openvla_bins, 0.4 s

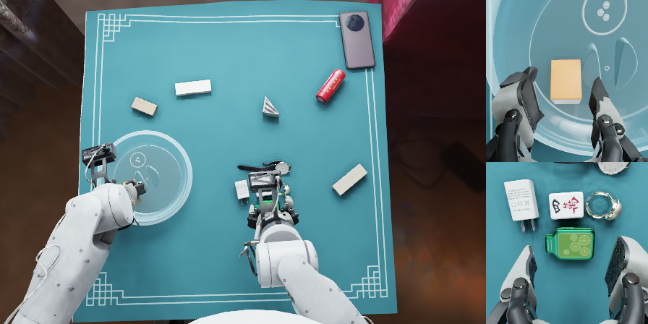R 62 105 931, -6 -31 95, 99 -10 3, 75. L -278 65 963, -8 -10 99, 96 -29 5, 50. Camera 992, 0 -15 -99

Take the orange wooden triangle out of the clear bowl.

139 114 116 151 124 127 160 127 127 135 128 128 128 107
